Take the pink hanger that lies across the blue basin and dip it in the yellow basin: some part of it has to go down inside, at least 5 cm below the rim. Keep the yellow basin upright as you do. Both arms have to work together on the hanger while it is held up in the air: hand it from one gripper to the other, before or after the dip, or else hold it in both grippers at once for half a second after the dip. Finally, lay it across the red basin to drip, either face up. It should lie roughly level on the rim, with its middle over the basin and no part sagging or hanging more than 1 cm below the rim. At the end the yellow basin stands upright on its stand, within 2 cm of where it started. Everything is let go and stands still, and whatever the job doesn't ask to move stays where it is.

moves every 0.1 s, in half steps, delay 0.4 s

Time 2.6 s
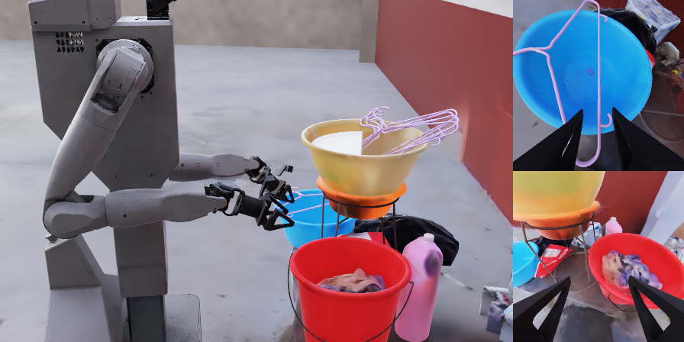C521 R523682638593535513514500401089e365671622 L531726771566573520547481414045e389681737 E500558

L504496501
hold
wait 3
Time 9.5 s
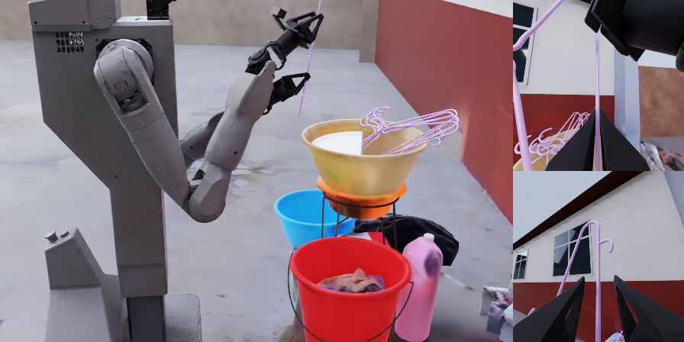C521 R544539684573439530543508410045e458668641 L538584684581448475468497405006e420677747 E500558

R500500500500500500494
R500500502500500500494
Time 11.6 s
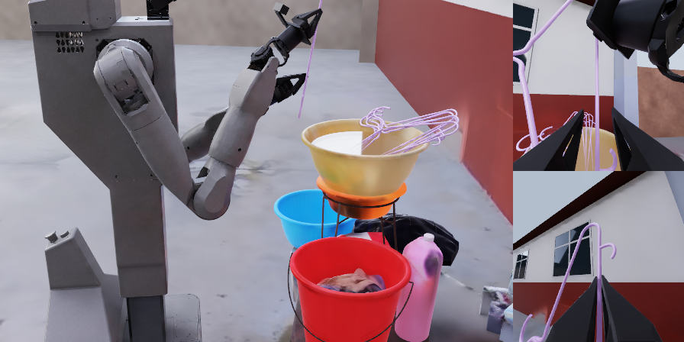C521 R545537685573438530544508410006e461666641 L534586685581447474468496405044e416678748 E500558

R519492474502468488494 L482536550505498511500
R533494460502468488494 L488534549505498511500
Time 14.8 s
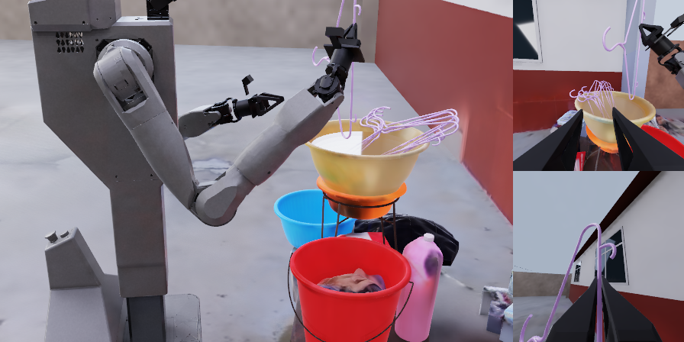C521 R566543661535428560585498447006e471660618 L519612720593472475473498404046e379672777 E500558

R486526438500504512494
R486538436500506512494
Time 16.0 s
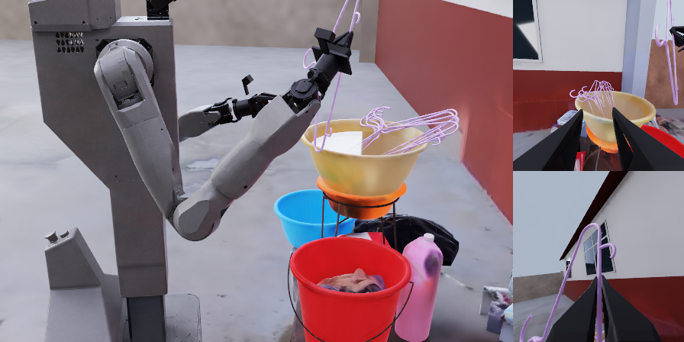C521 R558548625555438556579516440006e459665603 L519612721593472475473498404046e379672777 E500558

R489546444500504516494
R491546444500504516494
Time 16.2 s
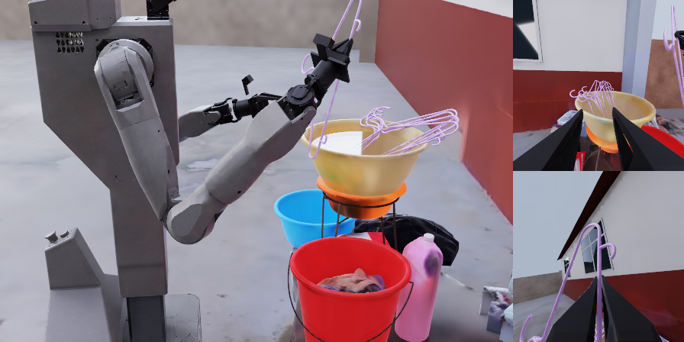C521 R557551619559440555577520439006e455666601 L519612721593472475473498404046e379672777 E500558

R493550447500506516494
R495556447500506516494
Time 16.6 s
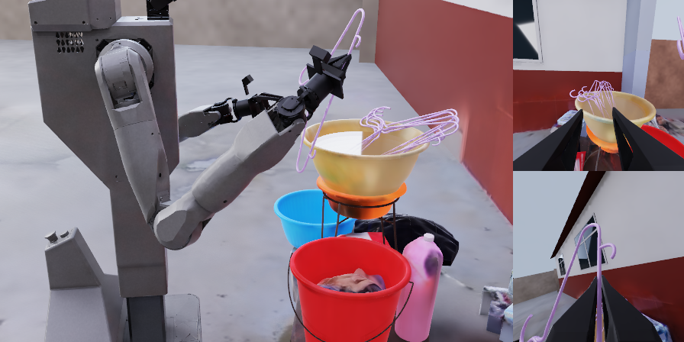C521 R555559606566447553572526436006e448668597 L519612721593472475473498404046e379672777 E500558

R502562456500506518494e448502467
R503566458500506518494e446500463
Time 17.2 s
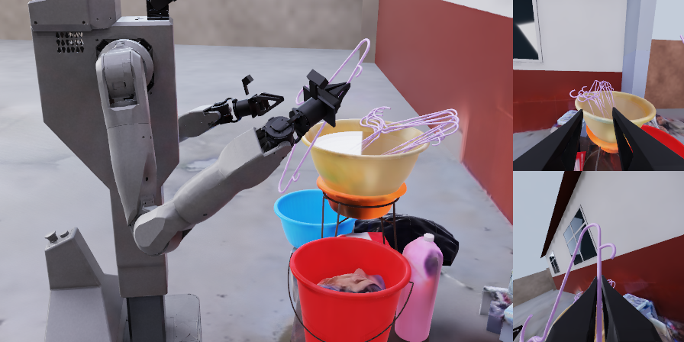C521 R554575593576458549564537432006e435670592 L519612721593472475473498404046e379672777 E500558

R511576473499508520494e457496476
R511576475499508520494e457494472
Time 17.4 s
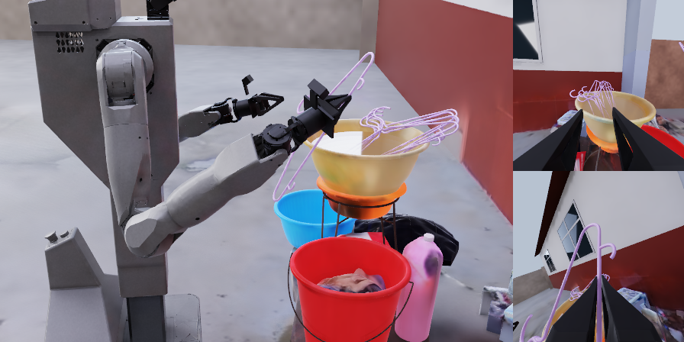C521 R554581588580463547559539430006e431670589 L519612721593472475473498404046e379672777 E500558

R513576479499508520494
R514574484500506518494
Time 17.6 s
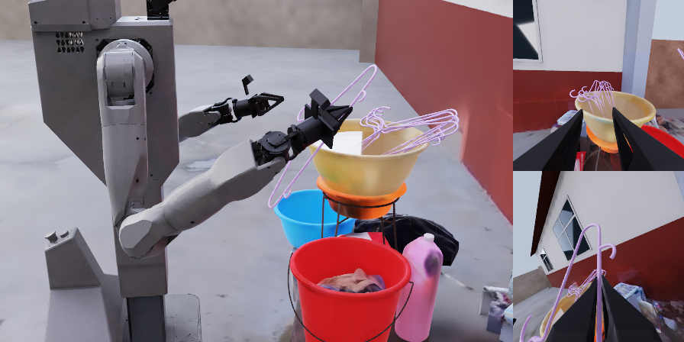C521 R555588586583468546556543429006e427671588 L519612721593472475473498404046e379672777 E500558

R515572490500506516494
R517576490500506518494e475496487
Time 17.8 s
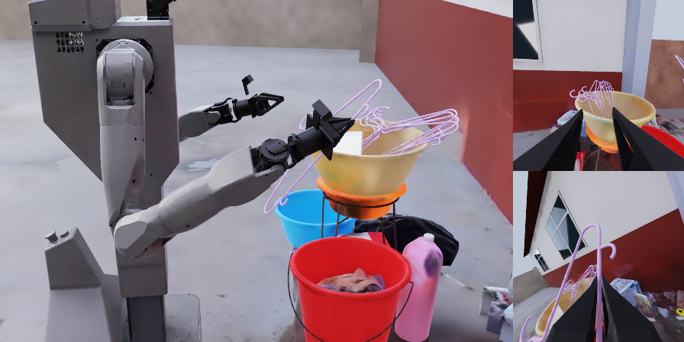C521 R556595583586473543550547427006e424671587 L519612721593472475473498404046e379672777 E500558

R517582492499508520494e474496485
R517580494499506520494
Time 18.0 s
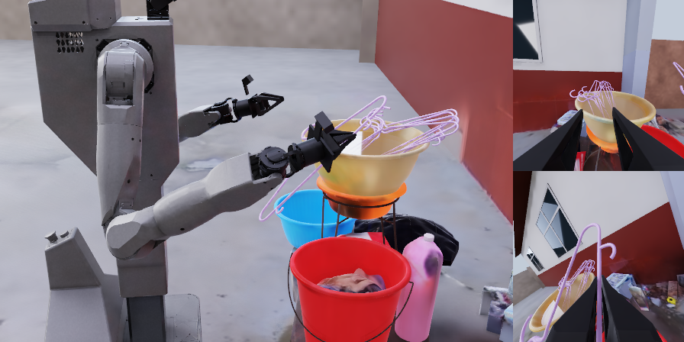C521 R557602580589479540545549426006e420671585 L519612721593472475473498404046e379672777 E500558

R517570494500506518494
R519570496500508516494
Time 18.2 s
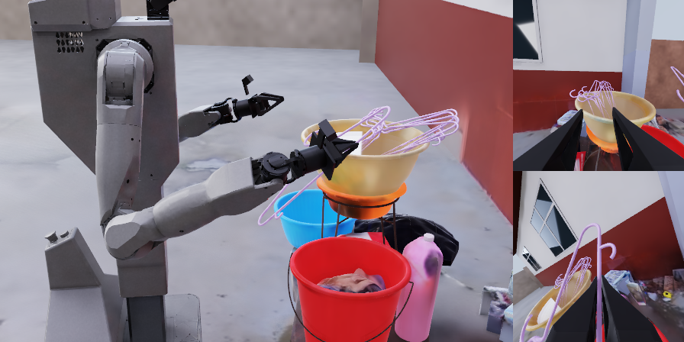C521 R559609580591484539541551425006e419671585 L519612721593472475473498404046e379672777 E500558

R520574503500506518494
R520574501500506518494e495498493
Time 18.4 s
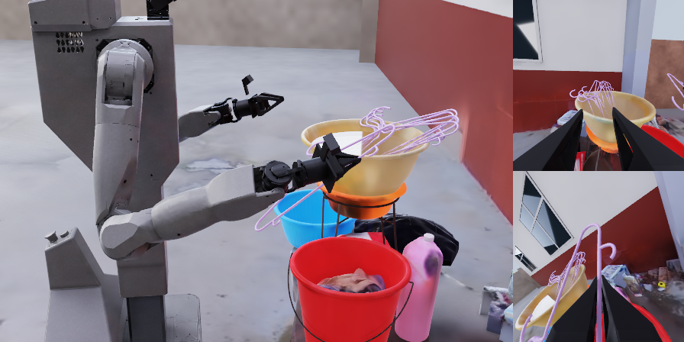C521 R561618579593491537535554424006e416671584 L519612721593472475473498404046e379672777 E500558

R520576501500506518494e495496491
R518572500500506516494
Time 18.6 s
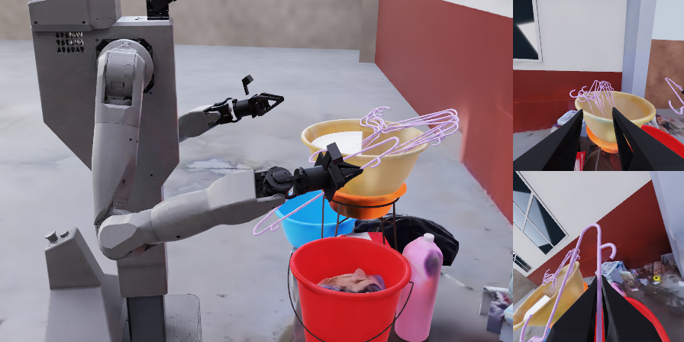C521 R562624578594496534531556423006e415671584 L519612721593472475473498404046e379672777 E500558

R519570494500508516494
R521570497500508516494
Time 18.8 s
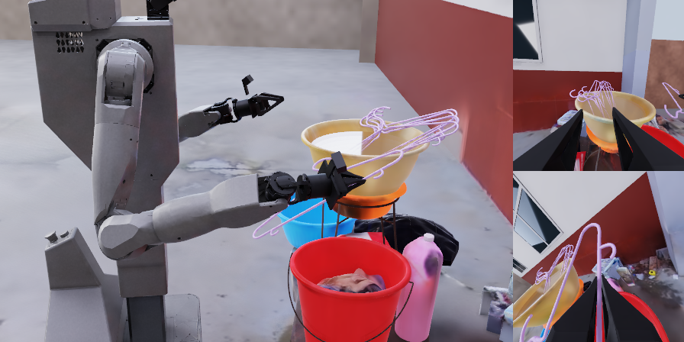C521 R564631579595502532525557422006e415671585 L519612721593472475473498404046e379672777 E500558

R522572501500508516494
R522568503500506516494e510500499
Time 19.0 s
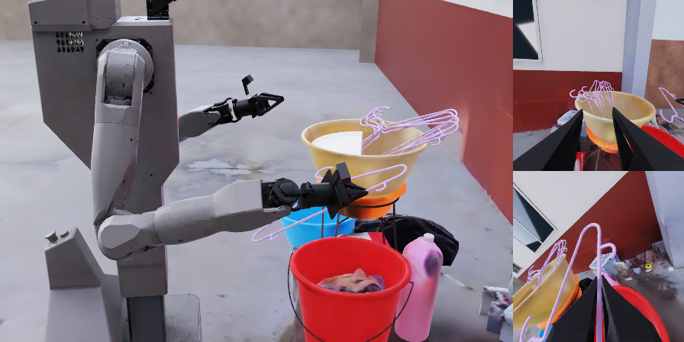C521 R566639579595508531520559422006e415671585 L519612721593472475473498404046e379672777 E500558

R522568503500506516494e512498498
R522568503500506516494
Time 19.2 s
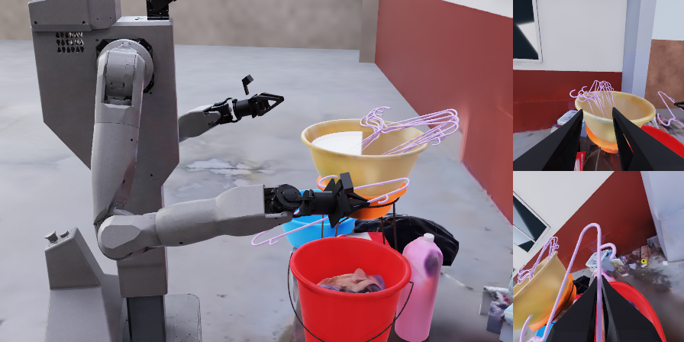C521 R568647578595514528515559421006e415671585 L519612721593472475473498404046e379672777 E500558

R524562501500508516494
R526562505500508516494
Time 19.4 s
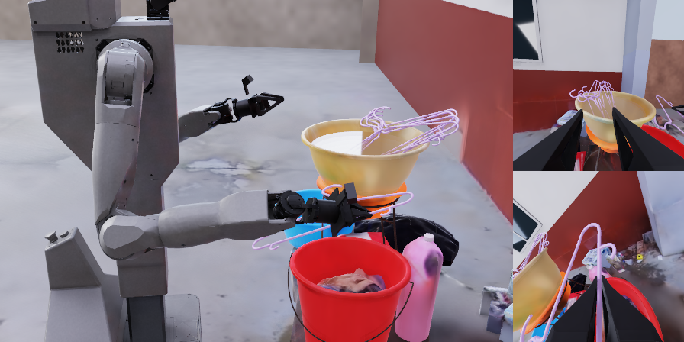C521 R570654578595519526509560421006e416671586 L519612721593472475473498404046e379672777 E500558

R527564511500506516494
R524570517500506516494
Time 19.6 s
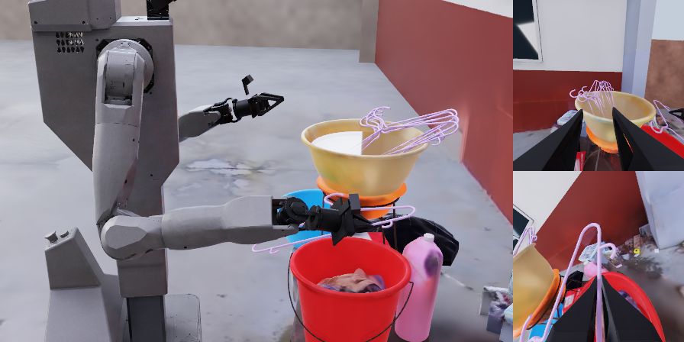C521 R571662580594526524504560420006e416671586 L519612721593472475473498404046e379672777 E500558

R526568517500508518494e527502511
R525562521500508516494e529500512
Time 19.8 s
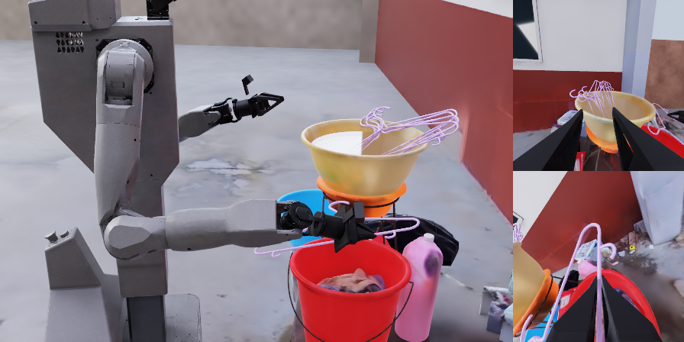C521 R574668578593531521498560420006e418672587 L519612721593472475473498404046e379672777 E500558

R528554530500506516494
R526546530500508514494
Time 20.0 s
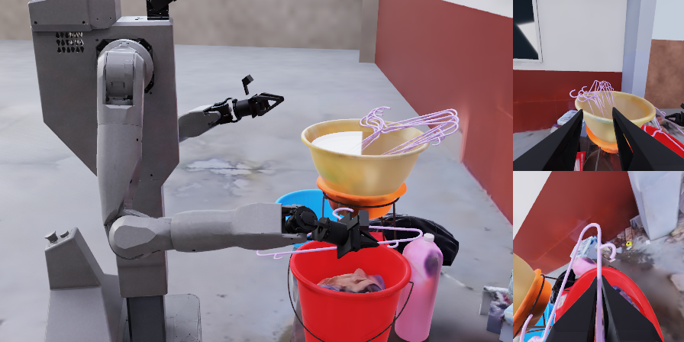C521 R576675580591536519493559420006e421672589 L519612721593472475473498404046e379672777 E500558

R526536530500506512494
R520532535503504510494
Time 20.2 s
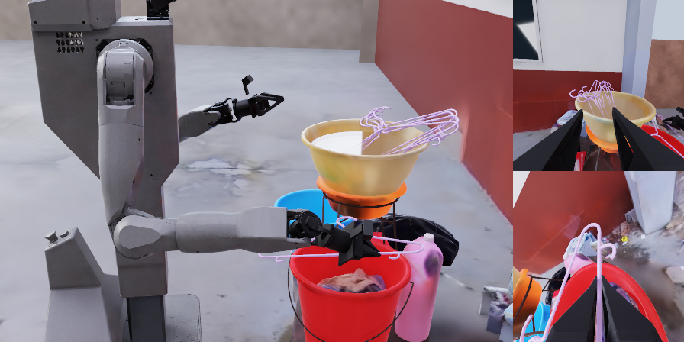C521 R578684582589543516487558420006e423672590 L519612721593472475473498404046e379672777 E500558

R517526526501504510494
R514518520501504508494e518498504
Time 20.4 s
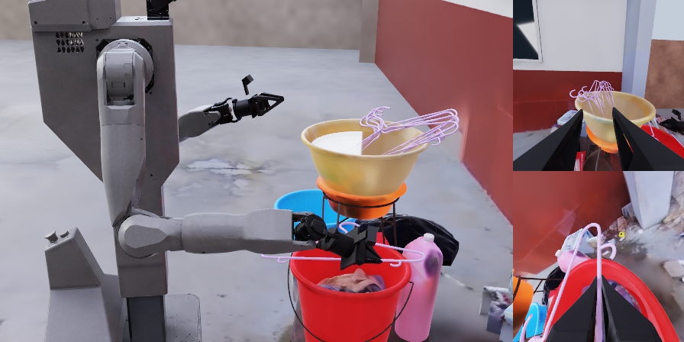C521 R580689584587548514481557420006e426673592 L519612721593472475473498404046e379672777 E500558

R512512516e513496496
R510508513500500502494
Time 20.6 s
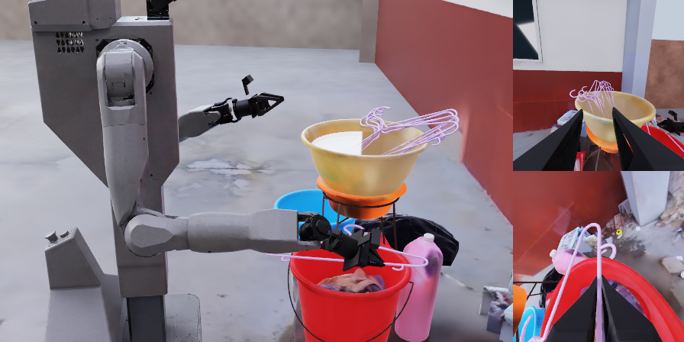C521 R582693587585551512478556420006e429673595 L519612721593472475473498404046e379672777 E500558

R510506501499504504494
R510504503
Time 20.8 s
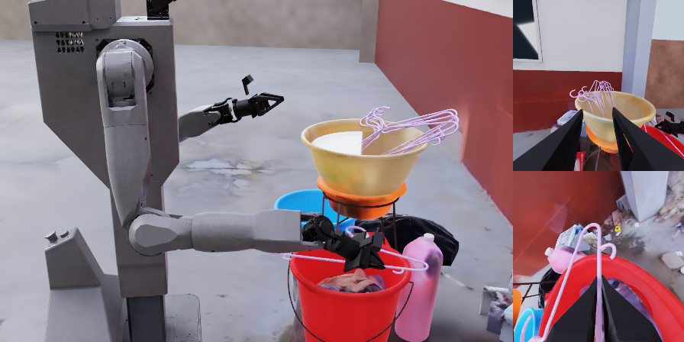C521 R583696589583554511474556421006e430673597 L519612721593472475473498404046e379672777 E500558

R511502509500502502494
R508508513499502504494
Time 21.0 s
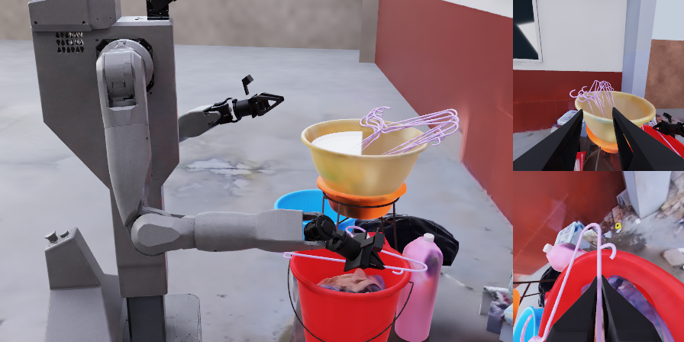C521 R584698593582556512474556421006e431673597 L519612721593472475473498404046e379672777 E500558

R506506513e507496493
R505500509e504496488
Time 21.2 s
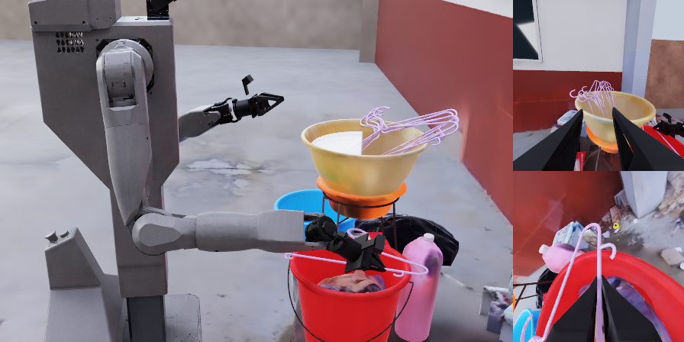C521 R584699591582557510472555421006e432673598 L519612721593472475473498404046e379672777 E500558

R502496500
R502494486
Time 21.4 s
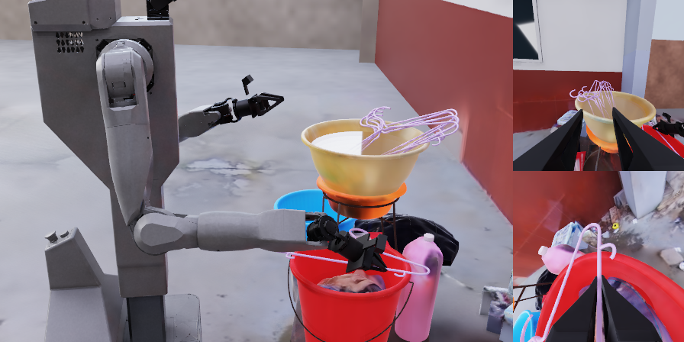C521 R585699592581558510471554421006e433673598 L519612721593472475473498404046e379672777 E500558

R501494490
hold
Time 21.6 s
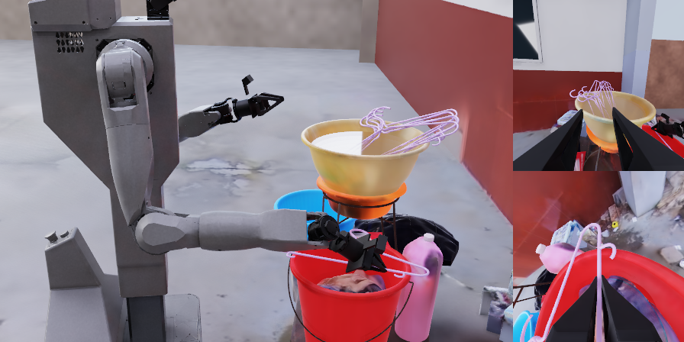C521 R585701595580559510470554422006e434673598 L519612721593472475473498404046e379672777 E500558

hold
hold
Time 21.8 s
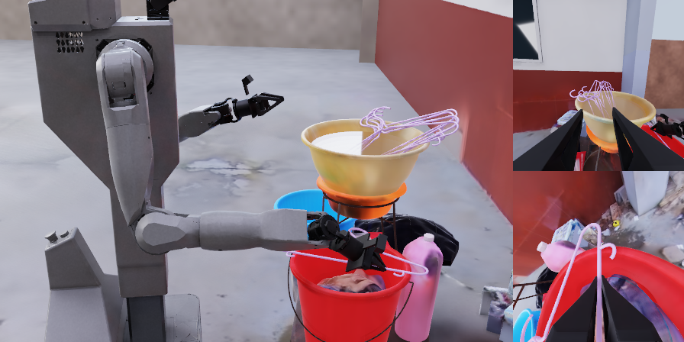C521 R585701595580559510470554422006e434673598 L519612721593472475473498404046e379672777 E500558

R502506500
R502512500
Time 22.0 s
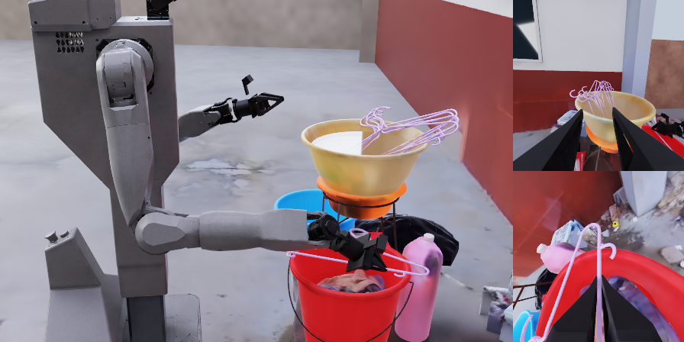C521 R585700594581559510470554422006e434673597 L519612721593472475473498404046e379672777 E500558

R504510501
R504510502502498500494
R504510502
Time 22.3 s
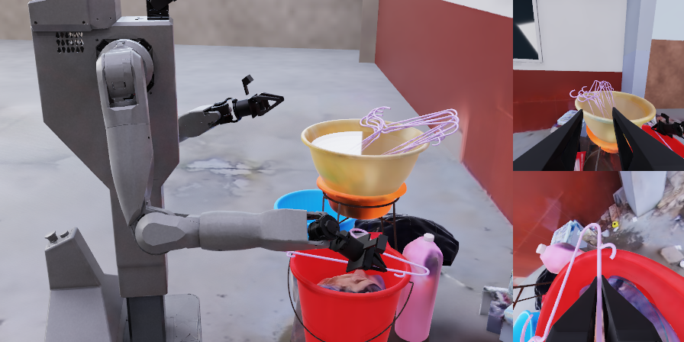C521 R585700594581558509470554422006e434673597 L519612721593472475473498404046e379672777 E500558

R504508501
R502510502
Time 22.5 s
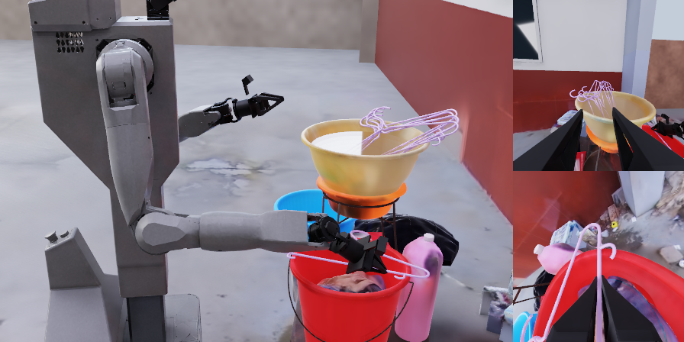C521 R585702593580559509469554422006e434673597 L519612721593472475473498404046e379672777 E500558

R501510504
R502508502
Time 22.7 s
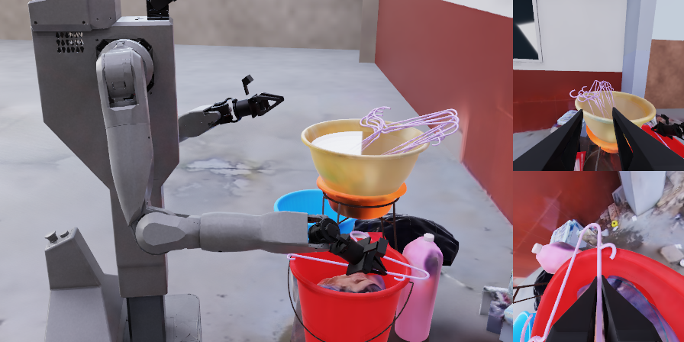C521 R586703593580559510469554422006e434673597 L519612721593472475473498404046e379672777 E500558

R502510502
R502514502
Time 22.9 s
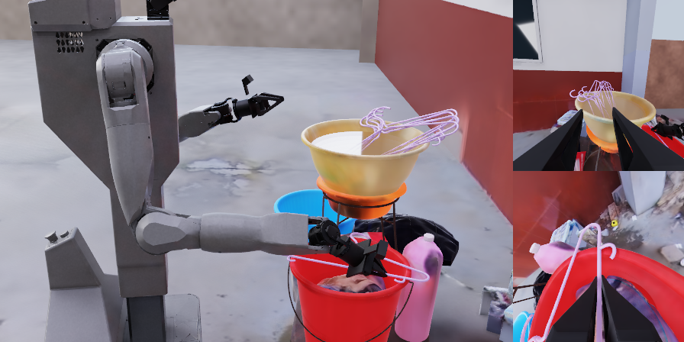C521 R586704593580559510469555422006e434673597 L519612721593472475473498404046e379672777 E500558

R500514502
R500516502
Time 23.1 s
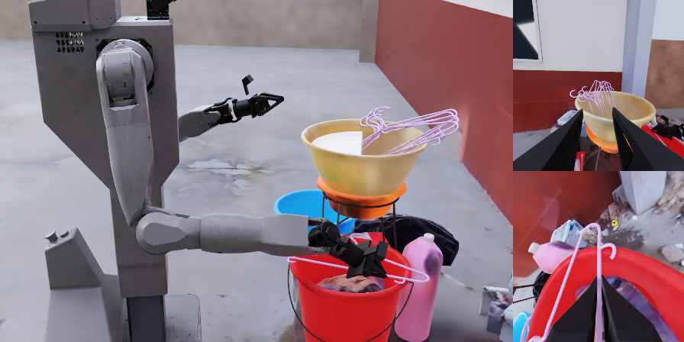C521 R586705593580559510470555422006e434673597 L519612721593472475473498404046e379672777 E500558

R500500500500500500494
R500500500
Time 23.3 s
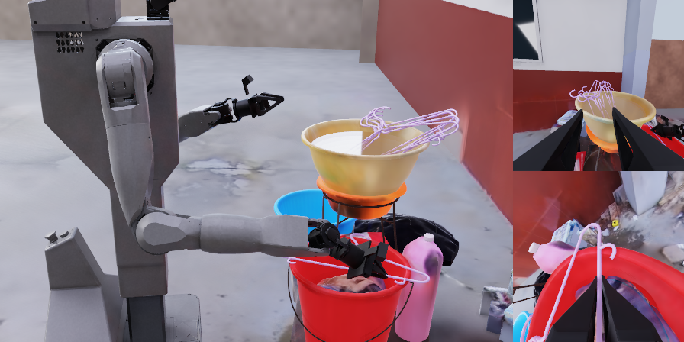C521 R586705593581558510470556422006e434673597 L519612721593472475473498404046e379672777 E500558

hold
hold
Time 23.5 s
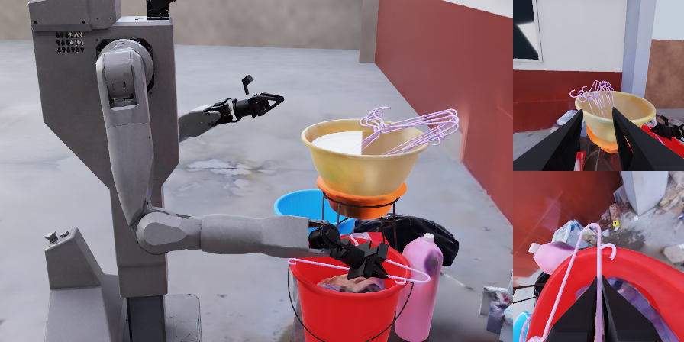C521 R586705593581557511471556422006e434673597 L519612721593472475473498404046e379672777 E500558

R498502502500500500518
R498502502500500500518
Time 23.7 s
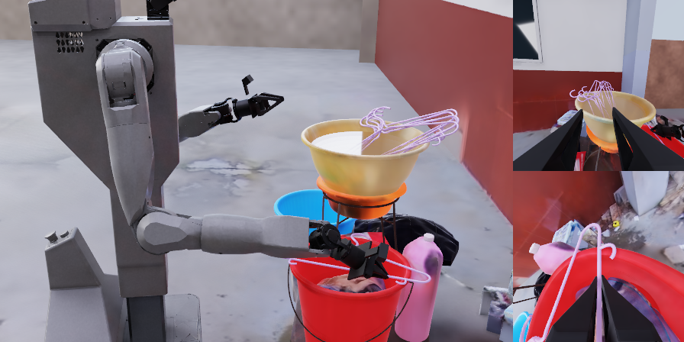C521 R587705593581557511471556422006e435672597 L519612721593472475473498404046e379672777 E500558

R498502500500500500516
R500500500
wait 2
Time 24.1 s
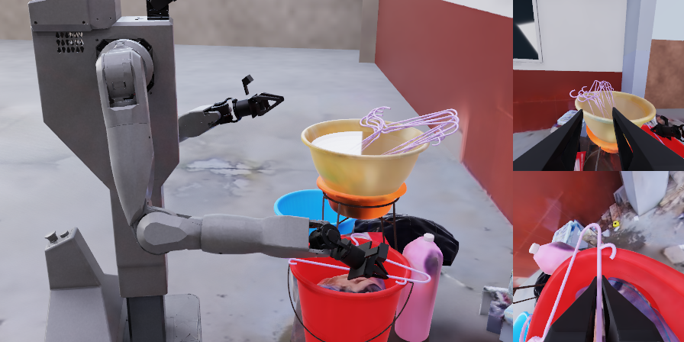C521 R587705593581557511471556422014e435672597 L519612721593472475473498404046e379672777 E500558

hold
R484488498500500500523
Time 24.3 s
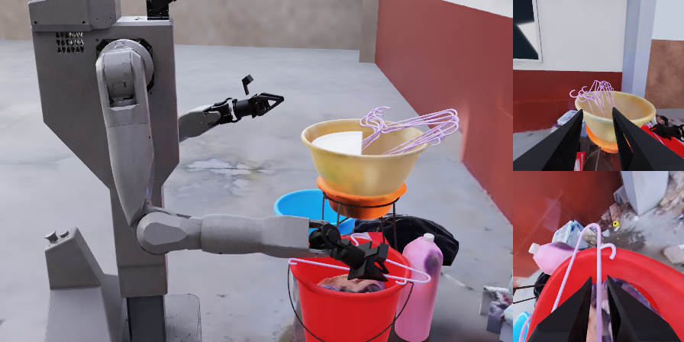C521 R587705593581557511471556422022e435672597 L519612721593472475473498404046e379672777 E500558

R468478496500500500523
R451460492500500500514
R441454490
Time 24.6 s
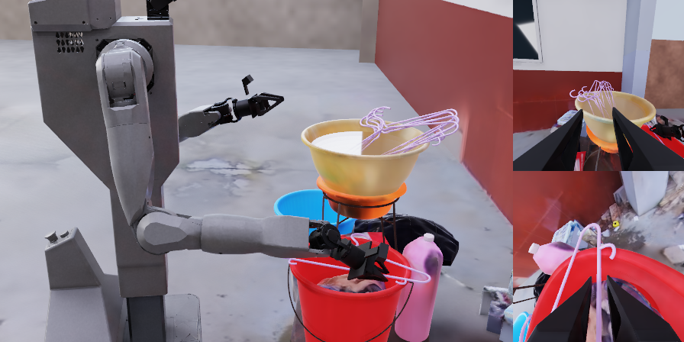C521 R587705593581557510471556422022e434672597 L519612721593472475473498404046e379672777 E500558

R445436485
R454422482
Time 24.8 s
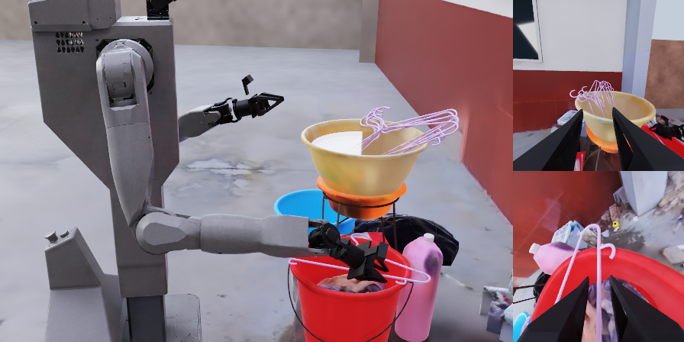C521 R586704593581557510471555422037e433673597 L519612721593472475473498404046e379672777 E500558

R470430484e478490465
R479444489e483486460
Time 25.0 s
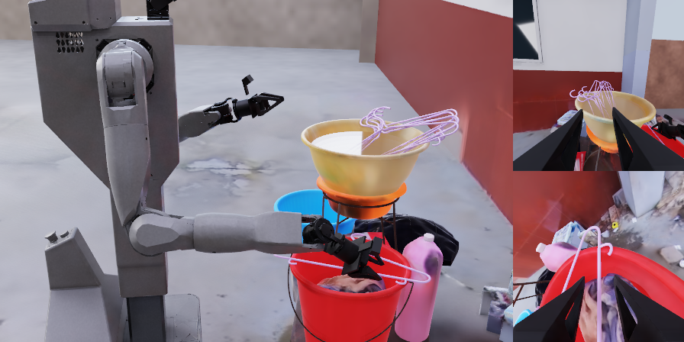C521 R581699591582557509470555422044e429673596 L519612721593472475473498404046e379672777 E500558

R489472493
R493494493
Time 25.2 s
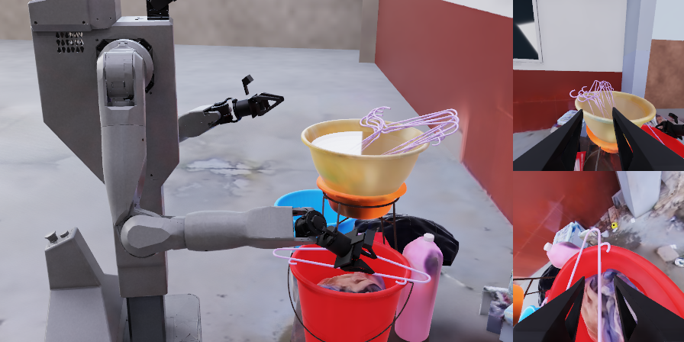C521 R576693589581558509470555422044e425674595 L519612721593472475473498404046e379672777 E500558

R496504499
R496506503
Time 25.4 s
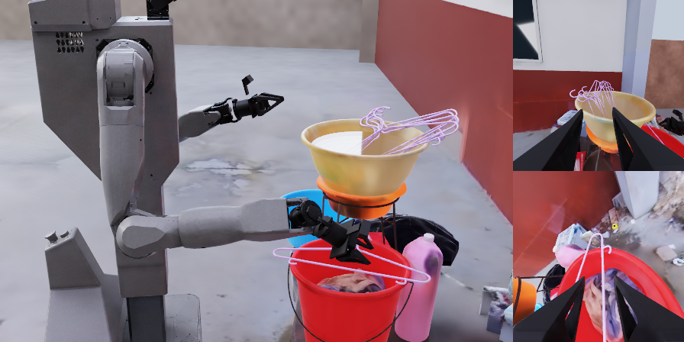C521 R573685589582557510471556423044e423673593 L519612721593472475473498404046e379672777 E500558

R496506503
R496506503
